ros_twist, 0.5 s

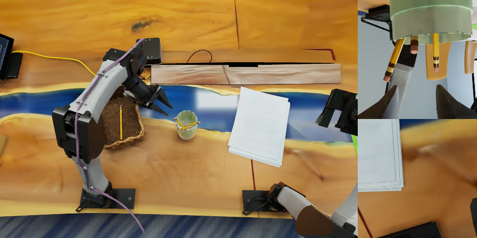R 210 -425 281, 48 -17 -86, -32 -95 1, 87. L 298 77 190, -30 -57 -77, 85 -52 6, 28. Camera 0 -1 851, 37 5 -93, 2 -100 -4

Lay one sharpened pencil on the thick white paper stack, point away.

right_twist: {linear: {x: 0.000, y: 0.000, z: 0.000}, angular: {x: 0.00, y: 0.00, z: 0.00}}
right_gripper: {position: 0.087}
left_twist: {linear: {x: 0.001, y: -0.001, z: -0.001}, angular: {x: -0.01, y: -0.01, z: 0.00}}
left_gripper: {position: 0.029}
